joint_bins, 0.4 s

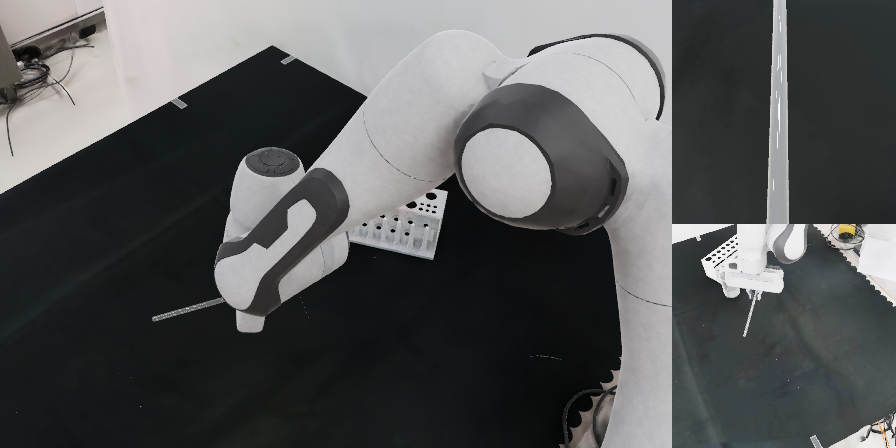R joints -13 30 18 -124 5 162 -9, 592 63 112, 15 18 -97, 78 -62 1, 7. Camera 97 376 907, 46 -49 -74, -73 -69 0

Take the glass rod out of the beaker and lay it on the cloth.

83 169 171 138 129 143 57 4
